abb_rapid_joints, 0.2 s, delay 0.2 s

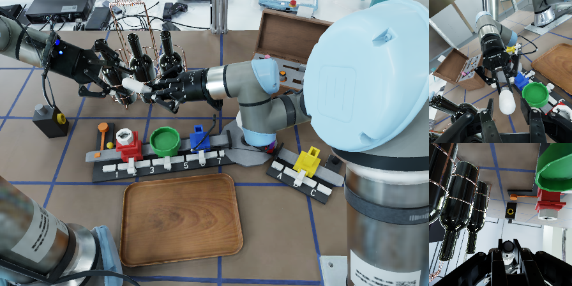R joints 110 -54 111 -202 -36 138, 488 181 193, 17 93 -33, -97 11 -19, 22. L joints -64 -96 -112 -97 40 164, 488 237 226, 2 -85 -53, -87 26 -43, 50. Camera 4 6 702, 54 1 -84, 1 -100 -1
T_ROB_R: MoveAbsJ [110.3,-54.3,111.1,-202.1,-35.8,137.8], vmax, fine, tool0;
T_ROB_R: g_MoveTo 22.1;
T_ROB_L: MoveAbsJ [-63.8,-96.3,-111.8,-96.6,40.1,163.7], vmax, fine, tool0;
T_ROB_L: g_MoveTo 50.4;

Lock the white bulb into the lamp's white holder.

T_ROB_R: g_MoveTo 0.0;
T_ROB_L: MoveAbsJ [-64.2,-96.2,-112.3,-95.8,39.9,163.2], vmax, fine, tool0;
T_ROB_L: g_MoveTo 8.8;
